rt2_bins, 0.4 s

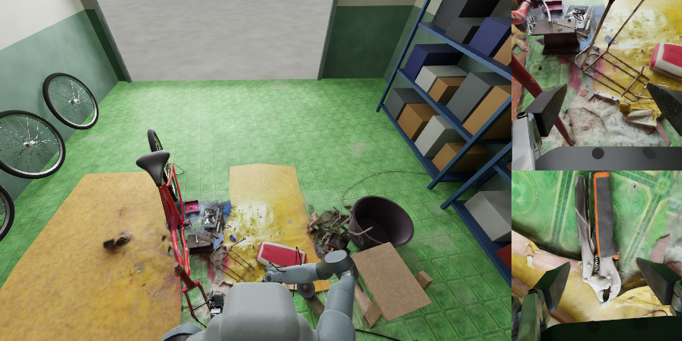R 309 -89 68, -1 -1 -100, -50 86 0, 79. L 279 190 266, 81 7 -58, 9 -100 0, 89. Camera -42 2 1548, 67 0 -74, -1 -100 -1

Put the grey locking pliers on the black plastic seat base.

0 126 127 121 128 128 129 58 128 128 128 128 128 128 29
